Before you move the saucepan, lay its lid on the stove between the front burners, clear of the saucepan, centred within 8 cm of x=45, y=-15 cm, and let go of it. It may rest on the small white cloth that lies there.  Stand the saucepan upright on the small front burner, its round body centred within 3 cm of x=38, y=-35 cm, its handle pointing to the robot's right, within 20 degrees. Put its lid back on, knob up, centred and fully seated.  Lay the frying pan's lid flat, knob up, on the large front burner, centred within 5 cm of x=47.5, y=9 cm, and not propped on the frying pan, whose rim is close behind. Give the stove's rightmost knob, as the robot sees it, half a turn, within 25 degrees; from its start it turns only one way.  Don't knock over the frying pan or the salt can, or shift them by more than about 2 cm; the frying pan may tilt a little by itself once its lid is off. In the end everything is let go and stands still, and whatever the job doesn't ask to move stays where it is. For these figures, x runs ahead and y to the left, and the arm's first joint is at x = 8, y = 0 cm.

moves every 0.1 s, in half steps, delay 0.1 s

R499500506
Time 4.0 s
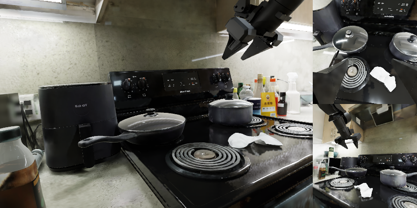C507 R559487373458565563584501555087

R498504523503504501500
R499506549505508504500
R498508573509512506500
R503516594511514505500
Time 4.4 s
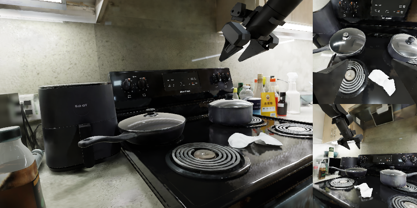C507 R559489382460563567586500551087

R507520608512516507500
R517526620514518507500
R528532625516520506500
R539538628516520506500
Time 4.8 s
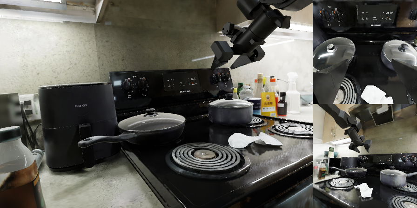C507 R562494405466554577592500540087

R551544624516522506500
R561546618519522507500
R566548607518520505500
R569550593515518504500
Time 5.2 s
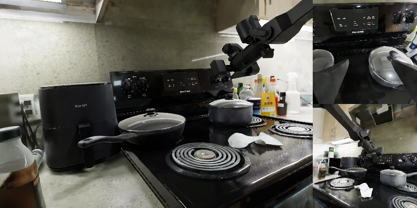C507 R572503425475545586596500528087

R571546578514518503500
R566540564514516503500
R556534549511514502500
R542528534508510502500
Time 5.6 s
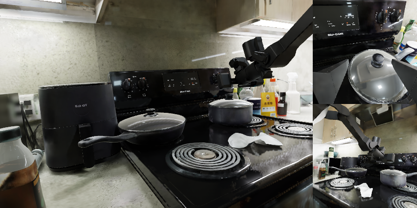C507 R585513440485536592599500516087

R525516519506506501500
R509506506
hold
hold
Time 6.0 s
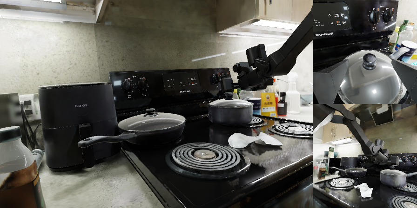C507 R590516443488533594599500512087

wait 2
R501506509500500500476
R499512517500500500476
R499514520500500500489
R498512518500500500510
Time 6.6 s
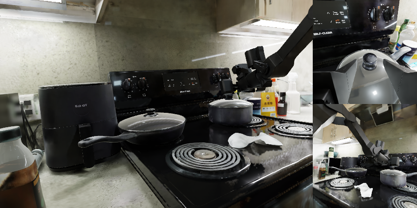C507 R590518445488533594599500512059

R499512517
R500510514
R498508511
R498506511
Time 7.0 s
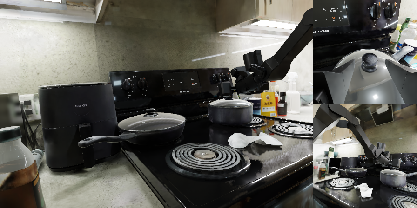C507 R590520448489533594599500512061

R501504512
R499506510
R499506510
R498506508
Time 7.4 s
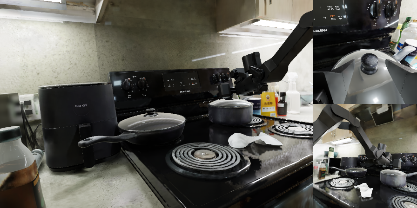C507 R590522451489533594599500512061

R498504508
R498504508
R498504508
R500504507
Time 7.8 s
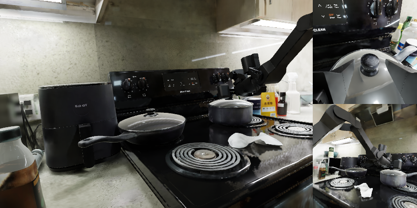C507 R589523452489533594599500512061

R500506507
R497506507
R498504508
R498504508
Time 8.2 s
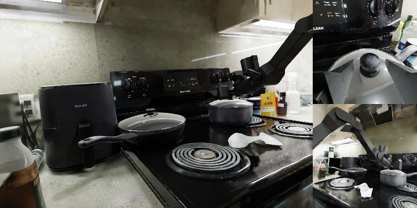C507 R589524453489533594599500512061

R498504508
R501504504500500500460
R499500503500500500460
R498500501500500500460
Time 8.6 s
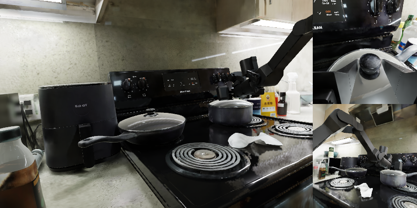C507 R589525454488533594599500512035

R500502500500500500466
R500500500500500500466
R500500500500500500466
hold
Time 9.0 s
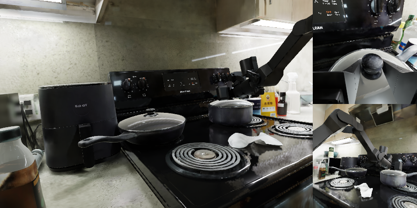C507 R589525454488533594599500512035

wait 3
R500452500
R500402500
R500420500
R500460500
hold
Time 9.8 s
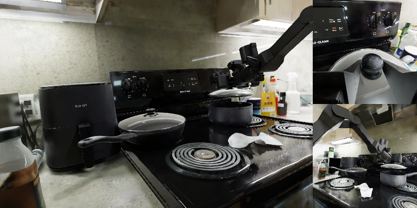C507 R589513455488534593599500512035

hold
R499494503
R499494503
R500492500
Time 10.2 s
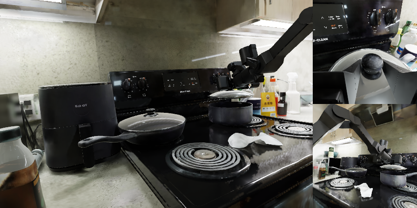C507 R589513455488534593599500512035

hold
hold
hold
hold
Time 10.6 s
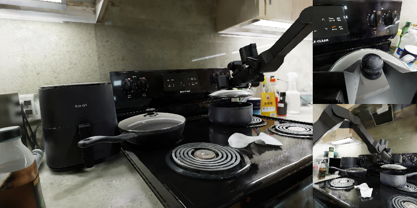C507 R589513455488534593599500512035

R502500503499502503490
R506496508501502509490
R510490515502504518490
R516482521503506529490
R519476526504508538490
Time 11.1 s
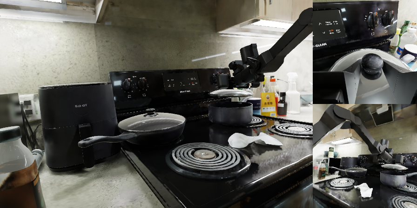C507 R591512457489532594599508509035

R524474529504508545490
R529472533505508552490
R532470534506508556490
R538466532504508557490
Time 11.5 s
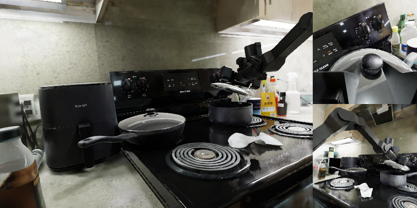C507 R597507464486524596590544502035

R540466531505506559490
R540466528505504559490
R542468527504504557490
R540468524503502555490
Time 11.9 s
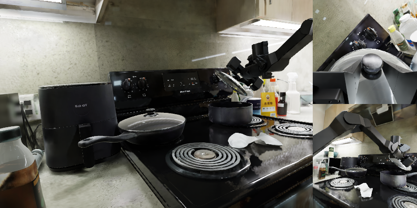C507 R605501470484516598569572499035

R538472521503500551490
R535474517504498545490
R530480513502498539490
R525484509502498532490
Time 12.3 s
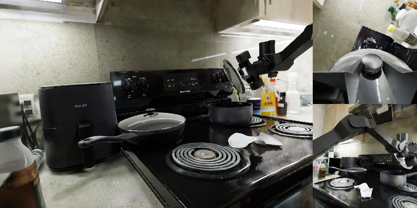C507 R613496474482507598538593500035

R519486507501498523490
R509492503500500514490
R503496501
hold
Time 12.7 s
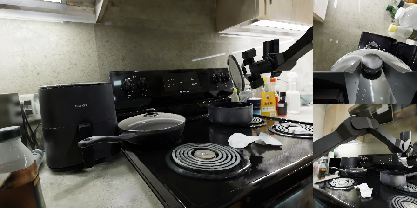C507 R616494475482504598527596501035

hold
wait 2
R492502510
R486506519
R479504523
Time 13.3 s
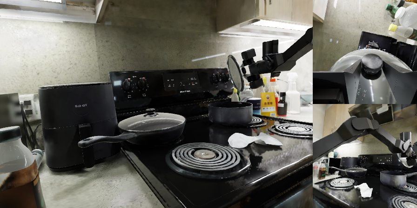C507 R614494477482504598527596501035

R479508523
R481506522502500499490
R485504517
R498508508501498483490
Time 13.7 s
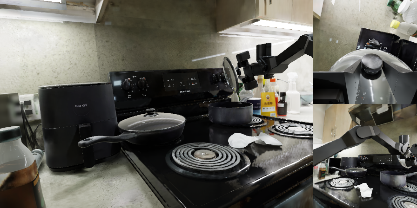C507 R611496481481504598527596501035

R507514503501498466490
R514514503505500456490
R512514504506500458490
R512514504506500458490
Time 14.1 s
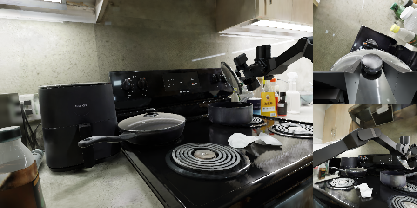C507 R612499482481507598550586504035

R516512502506500458490
R516510502507502460490
R515512504508504458490
R515512504507506460490
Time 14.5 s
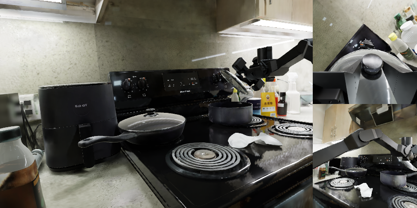C507 R614502482482508598573568508035

R516508506507506460490
R516504506508506458490
R516502506508506458490
R515502504511506459490
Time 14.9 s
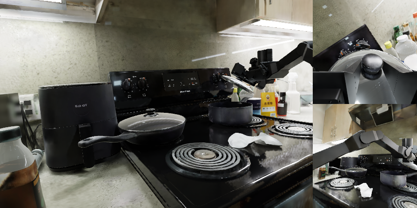C507 R617504483486508599588548508035

R512498504512508461490
R515496504515508461490
R513494506512508461490
R511492505512506461490
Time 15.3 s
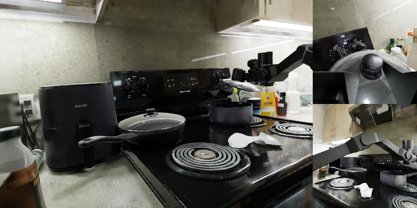C507 R620504484492502600598518508035

R507488503511506459490
R506484501511506459490
R504482502511506459490
R501482502511506459490
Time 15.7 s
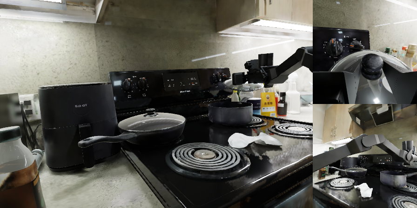C507 R621502485495497600599489505035

R498480501511506459490
R497478499511504459490
R496478501510504460490
R493478500508504458490
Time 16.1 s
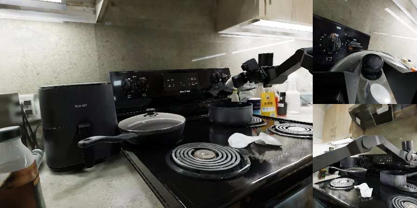C507 R622499485496492600592462501035

R488478501508504458490
R486482500508504458490
R484484498508504458490
R483484497508504458490
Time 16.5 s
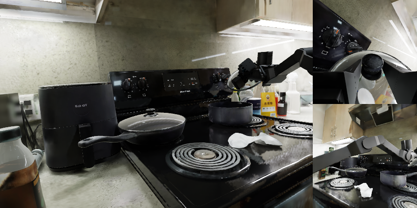C507 R620497486495489599580440498035

R482486498508504458490
R479488497508506458490
R477488498508506458490
R477490498508504458490
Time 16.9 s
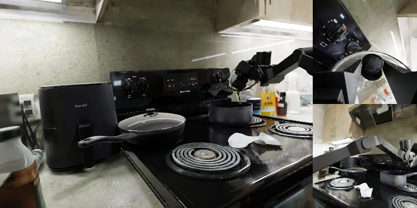C507 R617495485494486599556418491035

R477492498508504458490
R476492499508504458490
R476498499508504458490
R476498499508504458490
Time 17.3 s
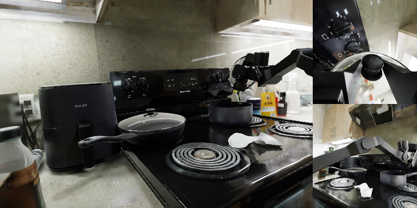C507 R614494485492483598530406486035

R476500499508504458490
R477502501510504460490
R475504502508504461490
R481504501505504475490
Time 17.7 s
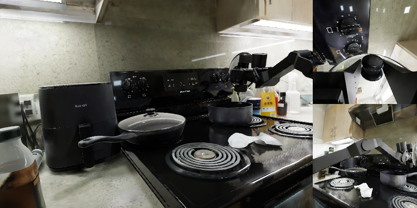C507 R610495485489480597503402480035

R502480482502500489490
R519456463
R514466471
R505484489
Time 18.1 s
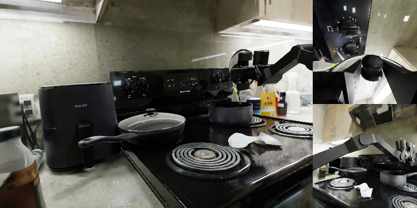C507 R612488481487479597497402479035

hold
R496504501
hold
hold
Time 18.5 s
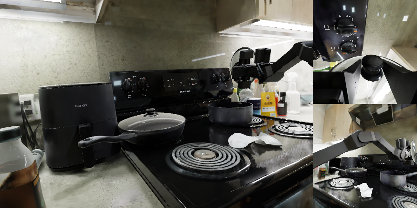C507 R611489481487480597498402479035

hold
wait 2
R500502500499500503490
R495502496497500507490
R484504491496496512490
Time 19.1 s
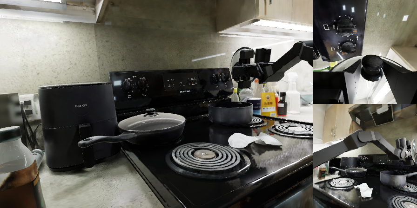C507 R611489481488480597499402480035

R477506484494494516490
R470508477491492523490
R466512470489492527490
R461512463488490532490
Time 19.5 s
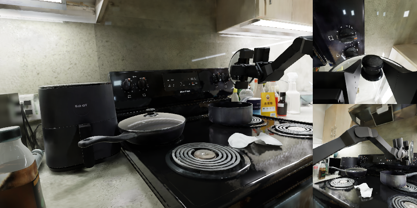C507 R606491476486484598514402486035

R458518456486490536490
R456518448485490539490
R455524439483490540490
R454528430483488543490
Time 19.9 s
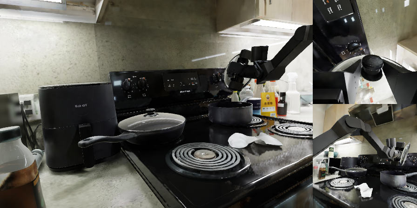C507 R597494465484490598540408497035

R454532423480490547490
R457534413480490547490
R461538408478492546490
R465540403478492546490
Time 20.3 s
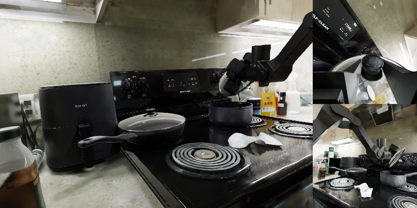C507 R589498451481496598563423510035

R467544400478494546490
R472546393479494545490
R478548395478496543490
R481550395477496542490
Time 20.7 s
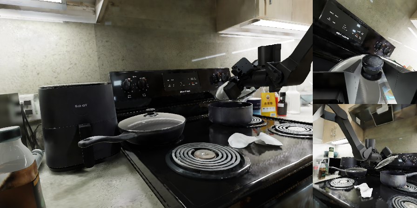C507 R583507427477505597585452523035

R487548398479498540490
R490550401479498538490
R494546408482498534490
R498542417484500530490
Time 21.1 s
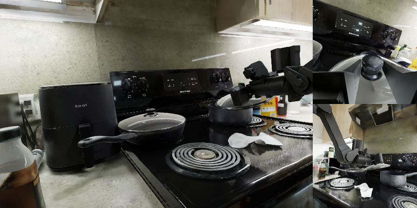C507 R581515407474512596594479528035

R499540426486500526490
R501536437486500522490
R502528448489500517490
R503520465492502513490
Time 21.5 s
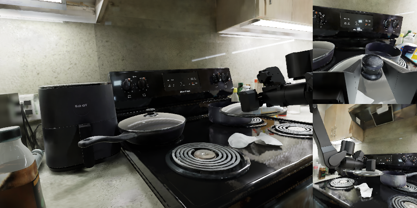C507 R581522394473516595596496528035

R503514479496500508490
R502506492
R501504497
hold
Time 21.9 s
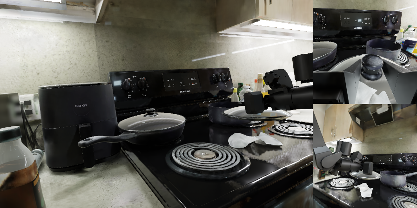C507 R582523391473517595596500527035

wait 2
R499514498
R499526498
R500530500
R500530500
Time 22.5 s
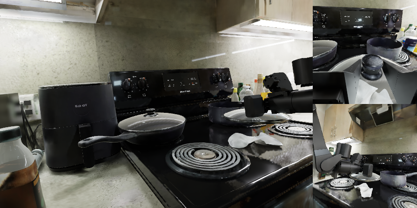C507 R581526391473517595596500528035

R500530500
R500528500
R500526500
R500516500
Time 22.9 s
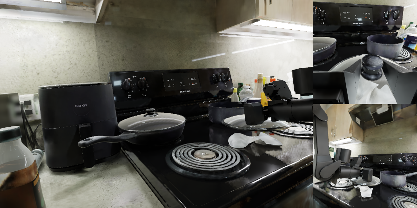C507 R581532391473517595596500528035

R500512500
R500516500
R499520498
R500516500
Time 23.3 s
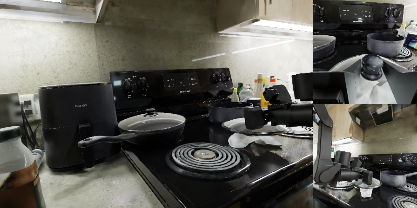C507 R581535391473517595596500528035

R502516499
R502514499
R500512500
R500512500
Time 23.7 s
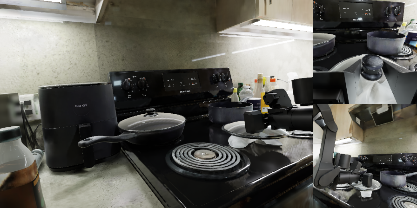C507 R581537391473517595596500528035

R500510500
R500510500
R500510500
R500510500
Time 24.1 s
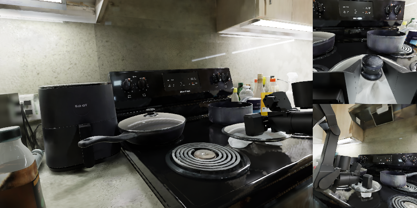C507 R581539391473517595596500528035

R500510500
R501510502
R500510500
R501508502497502499490
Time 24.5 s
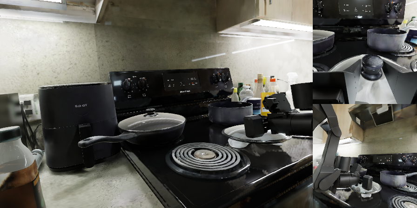C507 R581540391473518594596500528035

R500506500
R500504500
R502504499
R502504499
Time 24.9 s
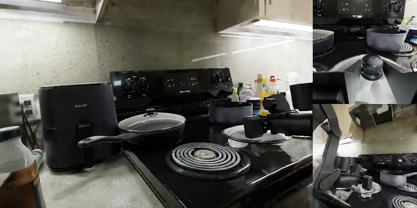C507 R581541391473518595596500527035

R502504499
R502504499
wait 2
R500502500500500500527
R500502500500500500527
R500500500500500500525
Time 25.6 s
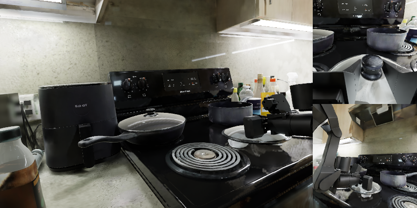C507 R581541391473519595596500527055

R500500500500498500506
hold
hold
hold
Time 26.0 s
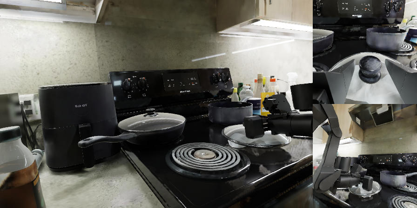C507 R581541391473519594596500528060

hold
R499462503488500496506
R500454500484500494506
R501430497473502492500
R493406526467502490500
